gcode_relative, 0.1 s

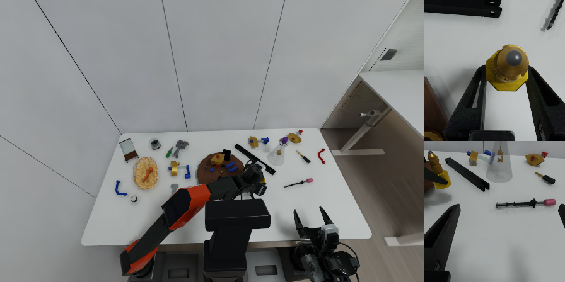R 126 -332 121, 100 3 -1, 3 -100 4, 92. L 279 -194 67, 40 -65 -65, -74 -64 19, 33. Camera -75 21 831, 62 0 -79, -3 -100 -2

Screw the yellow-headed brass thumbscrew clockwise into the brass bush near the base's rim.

T1 G91 G1 X7.5 Y-0.6 Z14.6 A0.0 B-1.8 C-0.1 S91.6
T2 G91 G1 X0.7 Y3.1 Z2.2 A-1.4 B1.2 C1.1 S0.0
